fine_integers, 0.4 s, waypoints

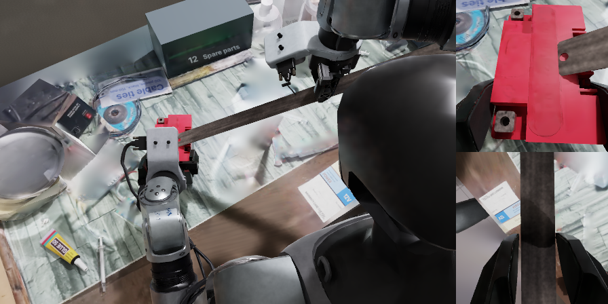R 269 -41 244, 0 -1 -100, 97 -25 0, 29. L 303 201 71, 80 -18 -58, -22 -98 0, 69. Camera -35 175 701, 45 -11 -89, -23 -97 0
26851,-4109,24442,24729,19257,-185,2870,30336,20079,7121,26873,-2920,13903,6909

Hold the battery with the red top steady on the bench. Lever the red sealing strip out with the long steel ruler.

26250,-6739,17864,25698,20476,3265,0,30336,20079,7121,26873,-2920,13903,2818
